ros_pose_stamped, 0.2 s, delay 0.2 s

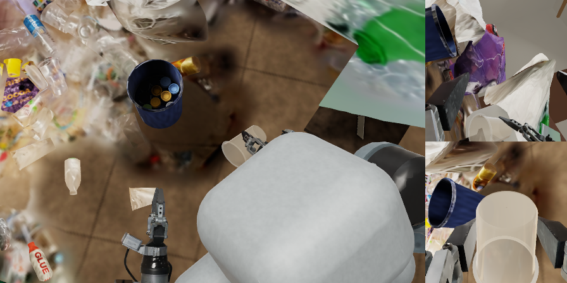R 287 -238 244, 77 -14 -62, -60 -50 -63, 56. L 319 26 277, 72 -65 24, -31 0 95, 88. Camera 23 107 1484, 24 -20 -95, -64 -77 0
right_pose: {position: {x: 0.2871, y: -0.2375, z: 0.2436}, orientation: {x: -0.764, y: 0.475, z: -0.406, w: 0.159}}
right_gripper: {position: 0.0562}
left_pose: {position: {x: 0.3191, y: 0.0257, z: 0.2775}, orientation: {x: 0.587, y: 0.190, z: 0.394, w: 0.681}}
left_gripper: {position: 0.0877}

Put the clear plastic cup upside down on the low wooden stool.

right_pose: {position: {x: 0.2432, y: -0.3549, z: 0.2497}, orientation: {x: -0.775, y: 0.426, z: -0.465, w: -0.039}}
right_gripper: {position: 0.0534}
left_pose: {position: {x: 0.3197, y: 0.0270, z: 0.2776}, orientation: {x: 0.587, y: 0.190, z: 0.395, w: 0.680}}
left_gripper: {position: 0.0883}
